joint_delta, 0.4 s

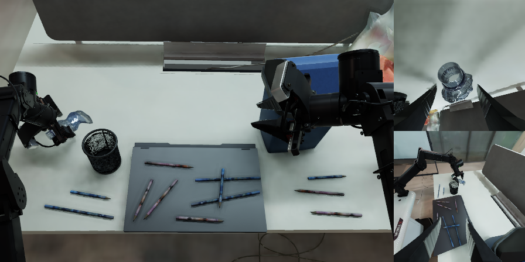R joints 4 105 120 -69 -54 -53, 400 -121 342, 24 83 -50, 97 -26 4, 45. L joints 13 149 136 -58 18 -116, 570 392 24, 37 -24 -90, 76 63 14, 79. Camera -4 -2 856, 57 0 -82, 5 -100 3

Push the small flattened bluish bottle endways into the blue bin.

R500500500500500500501 L500492483513499500458
